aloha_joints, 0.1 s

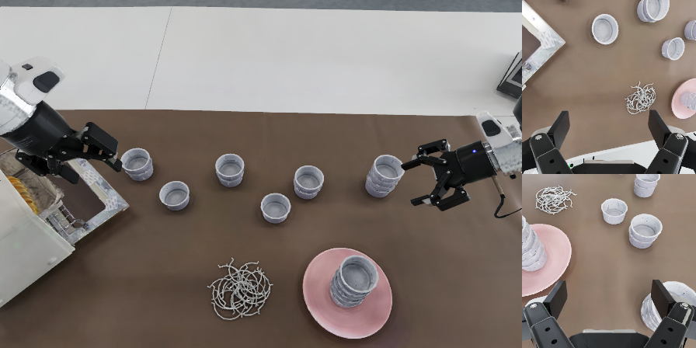R joints 4 5 -14 -121 53 108 -123, 546 -317 174, 2 74 -67, 100 -2 0, 88. L joints -10 -15 1 -120 -19 109 -4, 491 298 290, 3 -32 -95, 7 -94 32, 88. Camera 151 16 792, 56 -2 -83, 0 -100 2
[-0.173, -0.254, 0.022, -2.101, -0.340, 1.898, -0.062, 1.00, 0.066, 0.087, -0.246, -2.105, 0.919, 1.888, -2.153, 1.00]

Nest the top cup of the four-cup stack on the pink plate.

[-0.173, -0.254, 0.022, -2.101, -0.340, 1.898, -0.062, 1.00, 0.032, 0.211, -0.267, -1.922, 0.867, 1.778, -2.140, 1.00]
